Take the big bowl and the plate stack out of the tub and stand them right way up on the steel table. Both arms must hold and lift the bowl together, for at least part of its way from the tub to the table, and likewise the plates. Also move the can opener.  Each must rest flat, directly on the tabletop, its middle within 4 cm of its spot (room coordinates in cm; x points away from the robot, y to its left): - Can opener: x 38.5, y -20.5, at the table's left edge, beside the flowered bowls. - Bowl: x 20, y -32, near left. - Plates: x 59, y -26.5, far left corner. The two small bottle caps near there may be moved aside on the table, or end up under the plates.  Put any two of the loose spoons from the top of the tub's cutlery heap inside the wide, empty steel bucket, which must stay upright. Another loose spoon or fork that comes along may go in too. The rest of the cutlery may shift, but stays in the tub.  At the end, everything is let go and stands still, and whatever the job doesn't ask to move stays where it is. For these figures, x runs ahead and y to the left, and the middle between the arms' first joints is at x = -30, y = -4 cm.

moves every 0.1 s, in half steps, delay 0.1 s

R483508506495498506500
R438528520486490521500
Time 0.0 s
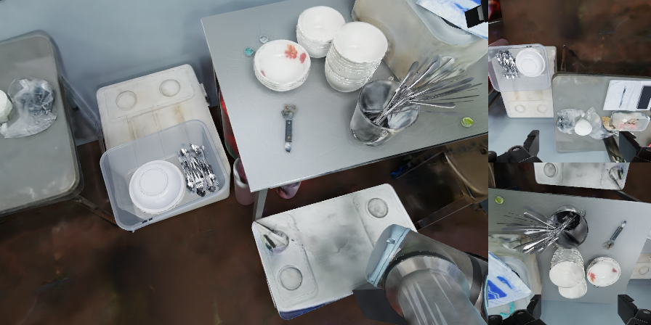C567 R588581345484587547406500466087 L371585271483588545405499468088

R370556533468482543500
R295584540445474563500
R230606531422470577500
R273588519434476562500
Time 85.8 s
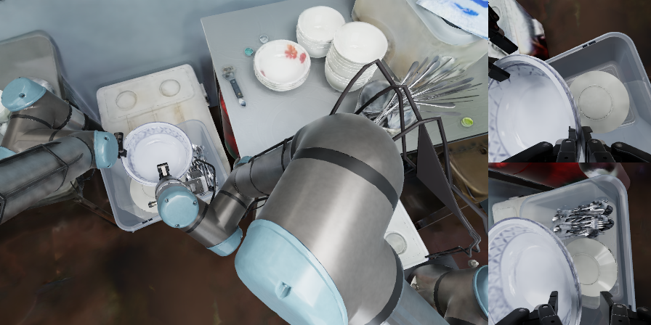C567 R445715329470584545523552418052 L413708349532595500405532494010

hold
hold
hold
R500502502500500500460
R497504506500500500460
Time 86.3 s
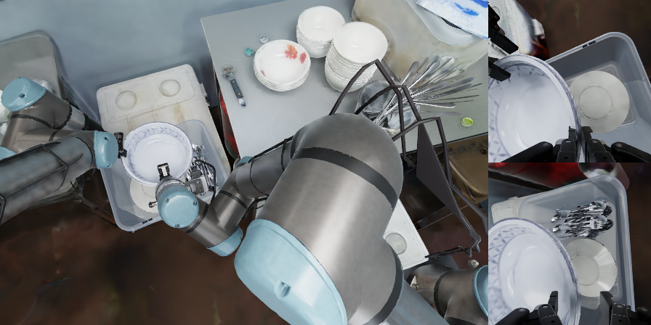C567 R445715329470584545523552418052 L413708349532595500405532494010

R497504506500500500460
R496502504
R496500504502500500460
R496500502502500500473
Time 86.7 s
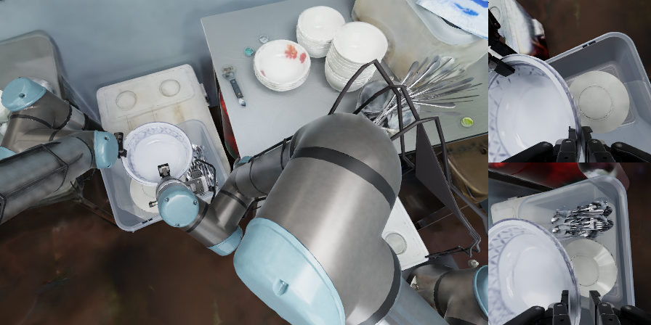C567 R445716329470584545523552417013 L413708349532595500405532494010

R526468497502500498487 L529472495500500498491
R555436491500502496488 L559442492500500496491
R584406486501502494490 L586414488501500494491
R602384484501502494490 L604392486503500492491
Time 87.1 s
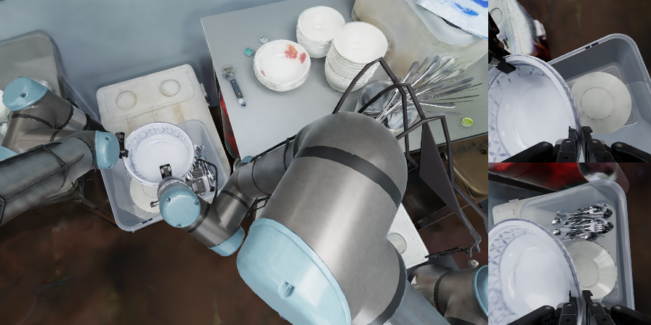C567 R449712329471585545523552418010 L417705348532595500406532494010

R612374483501502492490 L614384485503500490491
R616368481501500492490 L618378484501502490491
R618366482501500492490 L620378484501502490491
R620366482501500492490 L620376484501502490491
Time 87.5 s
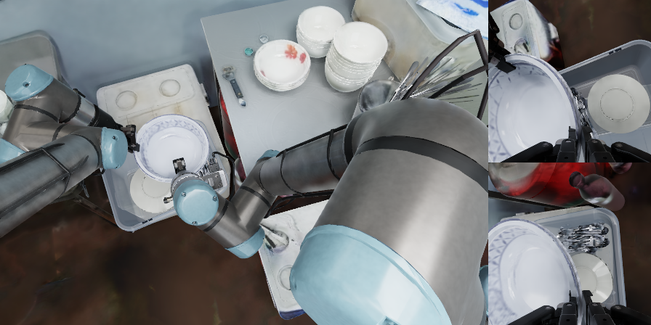C567 R462697327474585545524551417010 L430691346536593501407536495010

R620366482503502492490 L622376482501502490491
R620366482503502490490 L622376482501502490491
R622370482503502490490 L622380484501502490491
R622374484501502490490 L624384484501502490491
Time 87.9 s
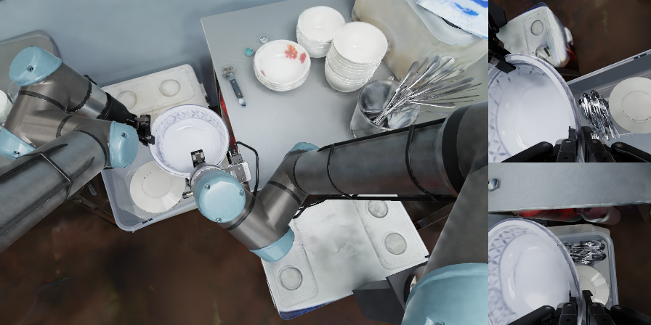C567 R477682325478586546526550418010 L445677344540592501408540495010

R606400488501502492490 L607408491501502492491
R587426495 L589434495501502494491
R571450497 L572454499
R558466500 L562470502500502496491
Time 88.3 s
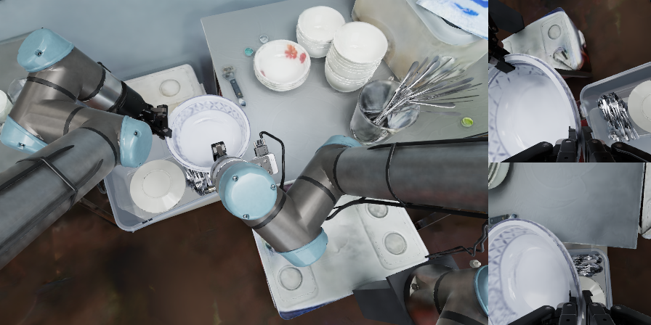C567 R489670323481587546527550418010 L457667343543591501410543496010

R552474503502502498490 L556476504
R548478503 L552480505
R538482504 L542484504500502498491
R538488504 L542490506
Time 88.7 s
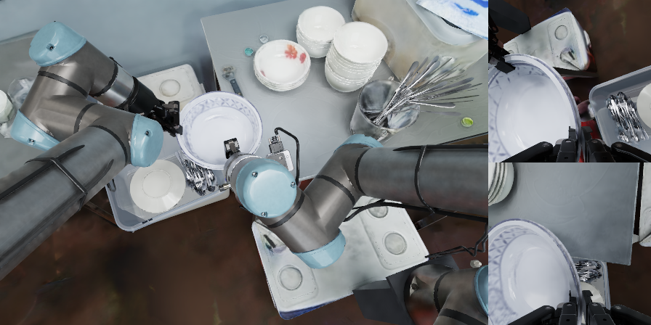C567 R495668324482587547527550418010 L464664344543590501410543497010

R538494506500502498490 L541496508500504498491
R542498506 L545500509
R543500508500504498490 L547502511
R545500509 L549504511500504496491
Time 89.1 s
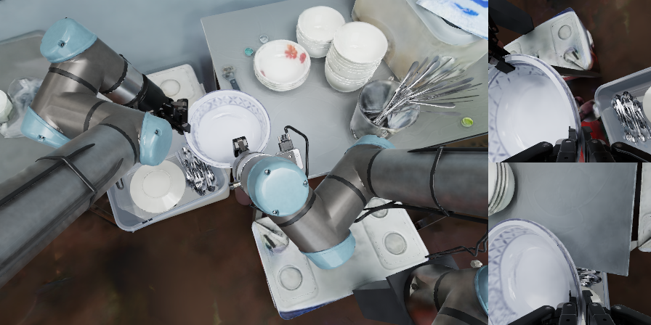C567 R500667324483587547527550417010 L468664345544590500410544498010

R545500509 L551504513
R545500509 L551504513
R535500508 L539502510
R535500508500502500490 L539502510
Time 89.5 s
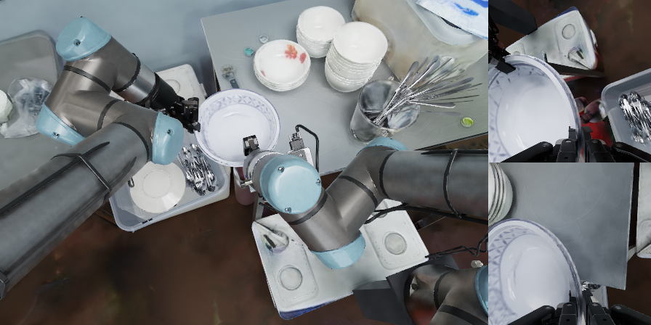C567 R505668325485587547526549417010 L473665346545589500411545499010

R535500508 L539502510500502498491
R539502508500504500490 L543504512
R541502508 L547504513500504498491
R543502508 L549506513
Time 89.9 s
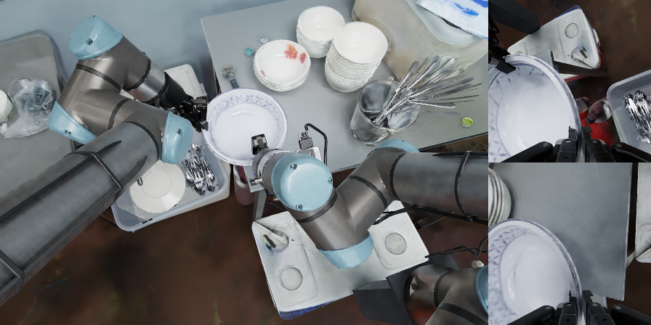C567 R510668326485587547525549417010 L479665347545589499411545499010

R545502509502504500490 L549506513
R545502509 L549506513502504498491
R535502508 L541504512
R535502508500502498490 L541504512
